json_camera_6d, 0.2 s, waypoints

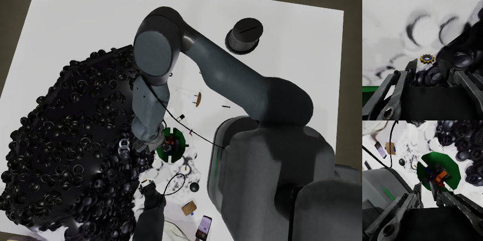R -66 142 910, 24 39 89, -60 -66 45, 23. L -229 398 1109, -36 0 93, -86 40 -33, 50. Camera 1187, 0 -12 -99
{"right": {"position": [-0.066, 0.142, 0.910], "rotation": [-0.762, 0.643, -0.078, -0.603, -0.660, 0.448], "gripper": 0.023}, "left": {"position": [-0.229, 0.398, 1.109], "rotation": [0.372, 0.918, 0.137, -0.858, 0.396, -0.328], "gripper": 0.050}}

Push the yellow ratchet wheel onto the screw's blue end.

{"right": {"position": [-0.066, 0.142, 0.910], "rotation": [-0.763, 0.642, -0.078, -0.602, -0.661, 0.448], "gripper": 0.023}, "left": {"position": [-0.232, 0.396, 1.116], "rotation": [0.375, 0.916, 0.140, -0.856, 0.400, -0.327], "gripper": 0.050}}
